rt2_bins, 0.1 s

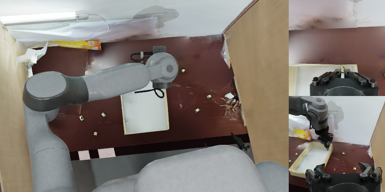R 125 -219 222, 85 13 -51, 14 -99 -2, 89. L 436 -92 24, 29 2 -96, -16 -99 -6, 9. Camera 123 16 1340, 16 -4 -99, -23 -97 0

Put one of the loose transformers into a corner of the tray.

0 128 128 128 128 128 128 0 129 129 127 128 128 128 246
